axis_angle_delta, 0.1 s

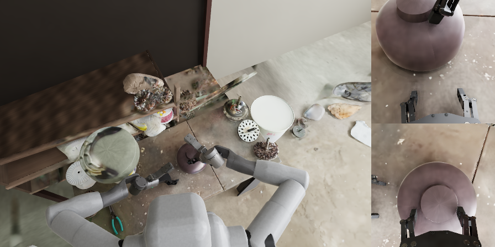R 434 -71 96, 39 31 -87, 67 -74 3, 72. L 359 51 22, 36 -64 -68, -87 -48 0, 72. Camera 16 -21 1210, 49 -2 -87, -7 -100 -2

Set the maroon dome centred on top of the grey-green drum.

right position: -0.4 0.4 0.0; rotation: 0.58 0.60 0.55 0.8
left position: 0.0 0.0 0.0; gripper: 7.2
